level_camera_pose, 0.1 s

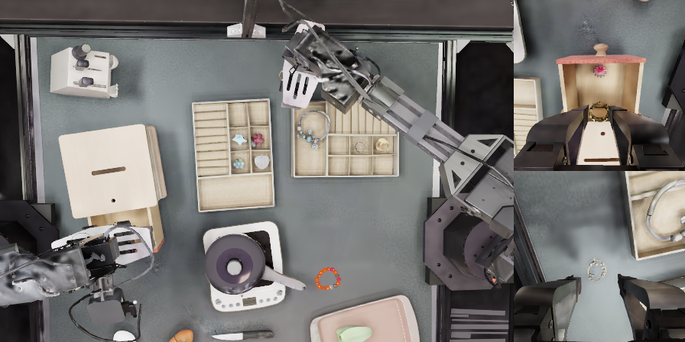R 125 824 129, 4 100 -3, -20 -2 -98, 38. L -188 733 -160, -1 100 -1, -99 -1 -14, 20. Camera 868, 7 99 -7, 100 -7 0
R531706282504600497480498402038 L453683210499600499401499486020

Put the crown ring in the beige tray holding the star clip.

R530706283502600499489499401039 L454682210500600500401500486000
